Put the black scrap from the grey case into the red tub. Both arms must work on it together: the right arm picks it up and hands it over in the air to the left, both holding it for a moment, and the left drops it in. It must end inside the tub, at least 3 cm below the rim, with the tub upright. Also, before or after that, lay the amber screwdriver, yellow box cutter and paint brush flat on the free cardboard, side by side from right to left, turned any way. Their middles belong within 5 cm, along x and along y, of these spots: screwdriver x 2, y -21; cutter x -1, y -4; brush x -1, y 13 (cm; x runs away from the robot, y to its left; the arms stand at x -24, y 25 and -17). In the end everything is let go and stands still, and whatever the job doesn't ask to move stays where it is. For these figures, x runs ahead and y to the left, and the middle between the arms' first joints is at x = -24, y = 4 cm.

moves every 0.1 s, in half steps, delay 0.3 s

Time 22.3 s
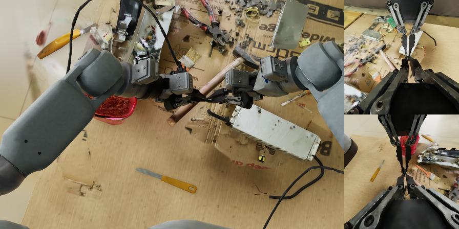C574 R520756331429571498498500600007e603677252 L521755331577563503503500400008e408689259

R500500500500500500533
R500500500500500500526
R500500500500500500509
hold
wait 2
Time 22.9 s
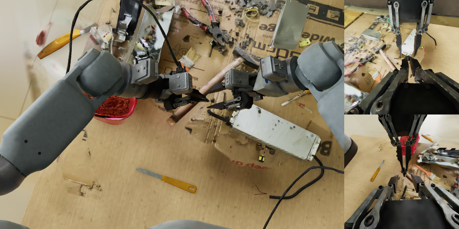C574 R520756331429571498498500600038e604677252 L521755331577563503504500400008e408688259

hold
R529492499 L476500502
R558484500 L450500506
R546488503 L461500507
R544492504499502494500 L459502510499498504493
R555492499497502488500 L448500506499500506493
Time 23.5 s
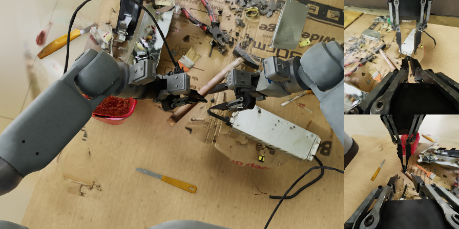C574 R525755331430571498497500600039e605675251 L516755331577563502503500400008e406687258

R575492503500504482500 L433500512500500508493
R545494499502502489500 L461498507
R540498496499502488500 L460500505499498504493
R557504497497504480500 L444502505499500506493
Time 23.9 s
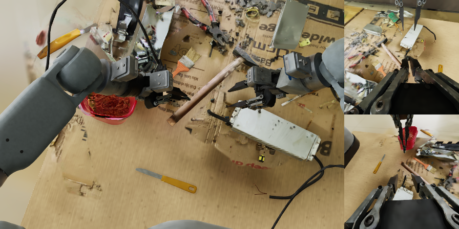C574 R538754332435576499500501600039e610672250 L506755332575567502503500400008e401684257

R574502501498506474500 L429502511500500510493
R541500498499502486500e521474501 L459500510
R538502497499502486500e519474502 L461500507499498504493
R559510498499504478500 L446502507499500506493
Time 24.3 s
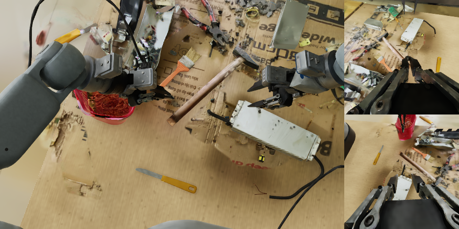C574 R547754332444583500503502600039e614669248 L497756333572569502503500400008e397681257

R576508500500506473500 L429502513500500510493
R541504500501504485500 L459500508499498506493
R539504499499502486500 L459502508499498506493
R557508499499504480500 L446506507500500508493
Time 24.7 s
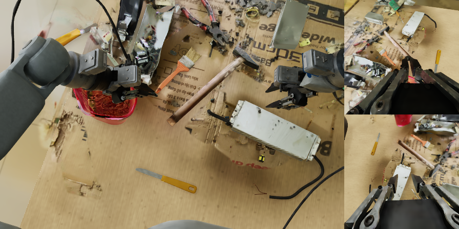C574 R561755332458591501507502600039e618663248 L485756335568573502503500400008e393677257

R574508499498506476500 L431506513500500510493
R543506498499504486500 L457504508
R539504499499504486500 L457508508499500506493
R555508497499504480500 L449510508499500506493
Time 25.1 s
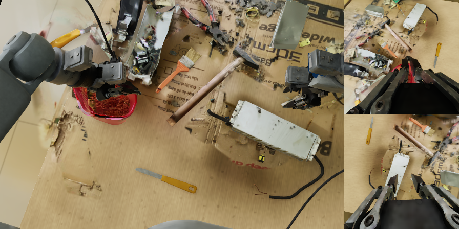C574 R572757332471596502510501599039e621661248 L475757337564577502504500400008e389673257

R561506498499504480500 L441512512500498508493
R545506497498504484500e508480508 L455508511499498506493
R534504498498502490500e506482509 L467508508
R531504499499500494500 L473508509
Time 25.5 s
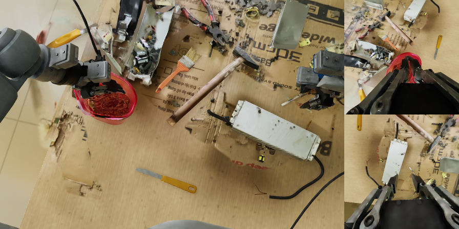C574 R581758332481598502513501599039e622658248 L467758338561579502504500400008e387671257

R531504499499502494500 L478506510500500502493
R524504498 L481504509
R518504498 L485502508
R520504497499502496500 L487504505
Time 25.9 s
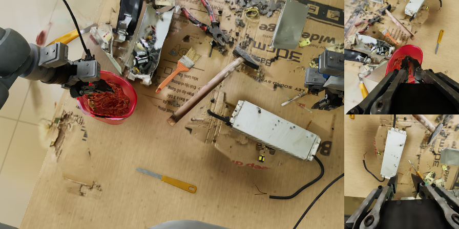C574 R588758331487599501514500599039e623656249 L460760339559580502504499400008e386669258

R518504498 L487504505500500502493
R516502498 L487502507
R516502498499500496500 L489502507
R512502499 L493502504
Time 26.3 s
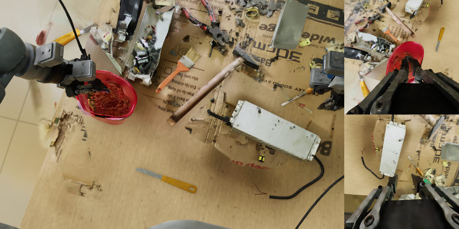C574 R591759331490599501515501599039e623655249 L458761339559581502504500400008e386669258

L497500503
hold
hold
hold
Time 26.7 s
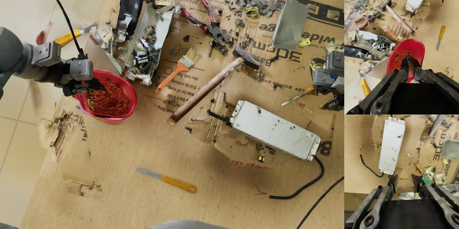C574 R594759331491600501515500599039e624655249 L456762340559581502504500400008e386669258

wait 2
L500518500
L500536500
L504542499
L504536499
L502528501
L502522501
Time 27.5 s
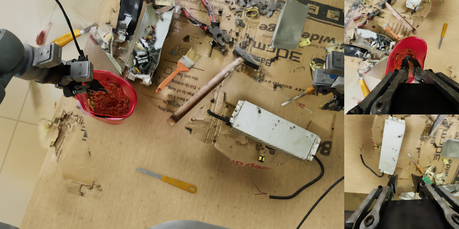C574 R594759331492600501515501599039e624655249 L455766340558581502503500400008e388671259

L504518501
L504516501
L504516499
L502516500
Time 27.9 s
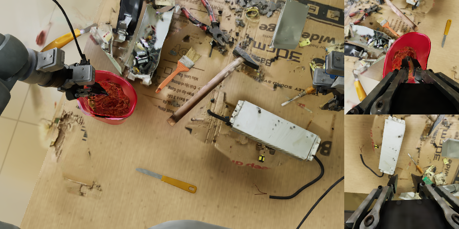C574 R594759331492600501515501599039e624655249 L455772340558581502504500400008e390673259

L504516499
L504510501
L504504501500500500530
L504500501500500500530
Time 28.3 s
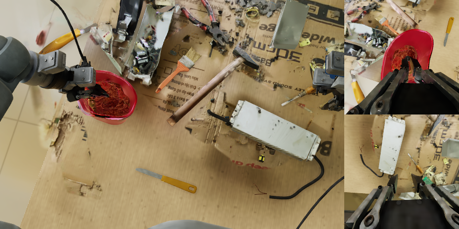C574 R594759331492600501515501599039e624655249 L455774340558581502504500400008e391674260

L504500499500500500523
L504500499500500500507
L504500499
hold
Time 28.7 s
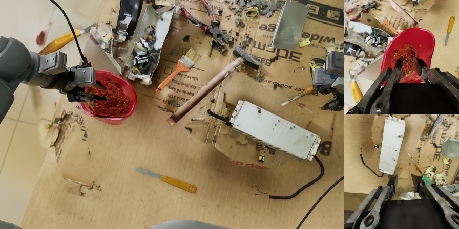C574 R594759331492600501515501599039e624655249 L455775340558582502504500400032e392675260

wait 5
L495466505
L490432511
L465422543504488507513
L446432566503478514513
L444460565503480514509
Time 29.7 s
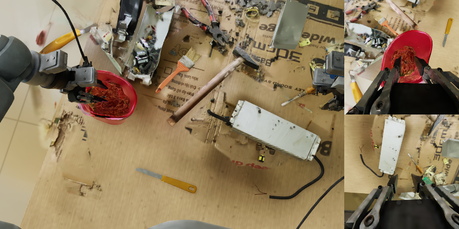C574 R594759331492600501515501599039e624655249 L456771340558582501504499400035e391673260

L449482564505482511500
L449498560503480512500
L464500539502486508500
L467502541502488508500
